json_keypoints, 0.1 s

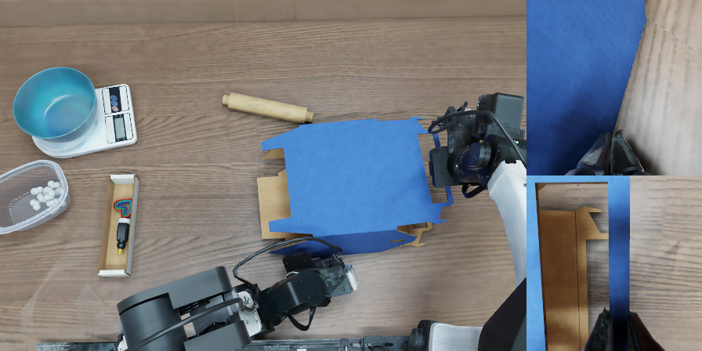R 328 -310 127, 34 2 -94, 7 -100 1, 9. L 179 -102 15, 53 -65 -55, -85 -35 -40, 0. Camera 26 22 900, 36 0 -93, -2 -100 -1
{"right": {"points": [287.2, -312.3, 240.0, 327.4, -295.5, 127.3, 329.4, -324.7, 127.4]}, "left": {"points": [116.0, -24.8, 80.9, 170.8, -105.8, 10.7, 187.7, -98.8, 18.7]}}

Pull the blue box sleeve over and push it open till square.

{"right": {"points": [281.1, -311.7, 237.4, 320.4, -298.2, 124.4, 322.0, -318.2, 124.3]}, "left": {"points": [116.0, -24.7, 80.8, 170.8, -105.7, 10.6, 187.7, -98.7, 18.6]}}
